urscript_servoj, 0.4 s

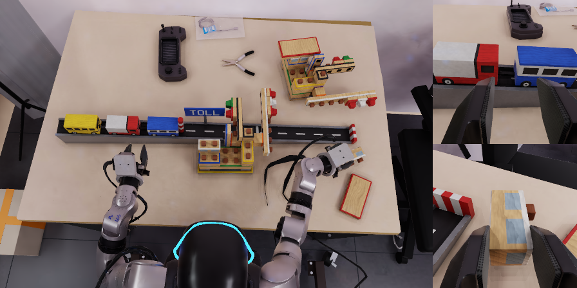R joints -49 -22 -18 42 26 12 -53, 370 -393 54, 39 -85 -35, -91 -42 1, 31. L joints -11 38 20 -36 -52 51 20, 332 234 144, 97 2 -26, 2 -100 0, 35. Camera 49 -6 985, 34 2 -94, 6 -100 0
servoj([-0.8534, -0.3823, -0.3193, 0.7379, 0.4564, 0.2154, -0.9223]) # right
rq_move(157) # right
servoj([-0.1874, 0.6618, 0.3435, -0.6363, -0.9080, 0.8915, 0.3425]) # left
rq_move(146) # left

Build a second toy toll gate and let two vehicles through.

servoj([-0.7486, -0.1701, -0.2656, 0.3694, 0.4290, 0.2950, -1.2667]) # right
rq_move(255) # right
rq_move(143) # left
